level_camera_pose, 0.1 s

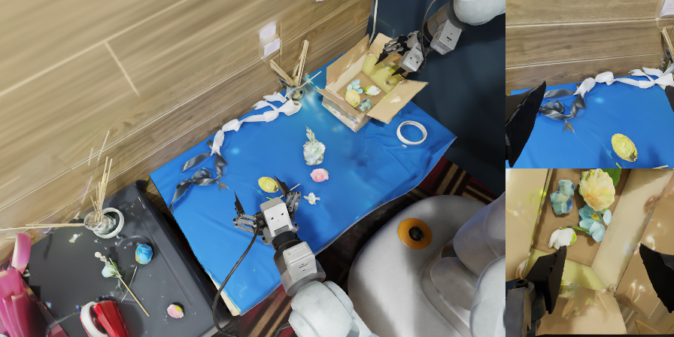R 357 712 671, -33 91 24, -83 -40 38, 61. L -36 620 261, -38 27 88, 92 1 39, 92. Camera 897, -6 90 44, 100 6 0
R589678418467591524417460538061 L491655315462527588592501539092

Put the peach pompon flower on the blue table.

R586680419472594520409468527060
